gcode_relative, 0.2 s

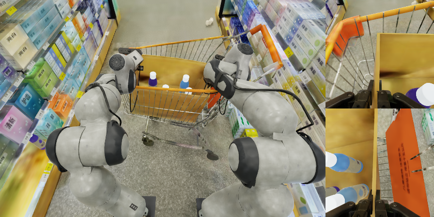R 599 -208 680, 31 19 -93, -17 -95 -25, 6. L 707 236 727, 72 -2 -69, -7 -100 -5, 9. Camera -135 3 1427, 61 6 -79, 4 -100 -4

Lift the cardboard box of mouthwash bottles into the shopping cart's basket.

T1 G91 G1 X0.0 Y0.0 Z0.0 A0.0 B0.0 C0.0 S0.0
T2 G91 G1 X0.4 Y-0.1 Z-0.1 A0.1 B0.1 C-0.1 S0.0
